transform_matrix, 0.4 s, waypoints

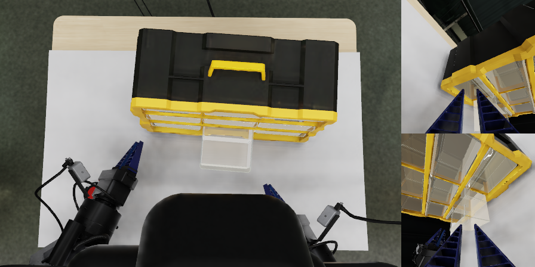R 187 -158 114, 89 40 -20, 1 -46 -89, 22. L 284 140 108, 91 -37 -19, -4 -52 85, 22. Camera 134 -5 1233, 16 0 -99, 0 -100 0
right matrix: 0.446 0.006 0.895 0.187 -0.793 -0.461 0.398 -0.158 0.414 -0.888 -0.201 0.114; gripper: 0.022
left matrix: 0.414 -0.035 0.909 0.284 0.767 -0.524 -0.370 0.140 0.490 0.851 -0.190 0.108; gripper: 0.022

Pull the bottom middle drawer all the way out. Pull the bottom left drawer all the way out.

right matrix: 0.464 -0.032 0.885 0.185 -0.884 -0.091 0.459 -0.107 0.066 -0.995 -0.071 0.098
left matrix: 0.554 0.013 0.833 0.289 0.828 -0.109 -0.549 0.093 0.083 0.994 -0.071 0.096
